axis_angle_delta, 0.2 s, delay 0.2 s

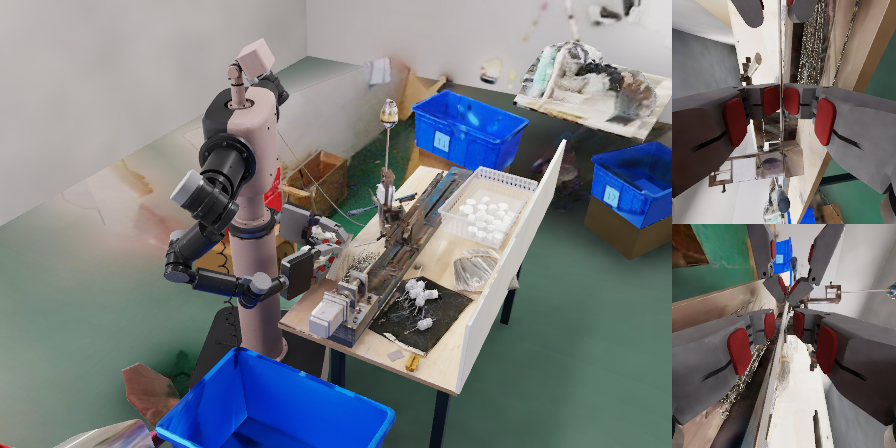R 290 28 84, 57 81 -15, 11 10 99, 32. L 319 107 78, 95 -27 -15, -13 6 -99, 7. Camera 457 -1623 1346, -8 82 -56, 99 10 0

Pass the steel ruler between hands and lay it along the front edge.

right position: 0.4 0.1 -0.1; rotation: 0.90 0.42 -0.09 0.2; gripper: 3.2
left position: 0.0 0.0 0.0; gripper: 0.6
